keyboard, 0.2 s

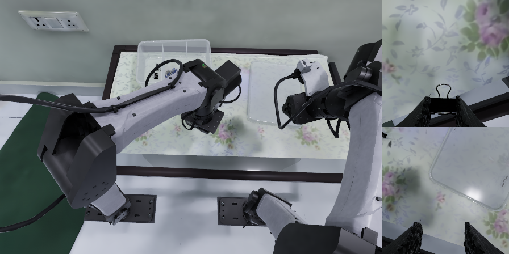R 265 459 243, -11 91 41, 96 -1 27, 38. L 34 562 231, 4 100 3, 88 -2 -47, 24. Camera 662, 0 93 38, 100 0 0

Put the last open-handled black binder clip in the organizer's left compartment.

R> x1 L> a12 r37 w20 e4 x6
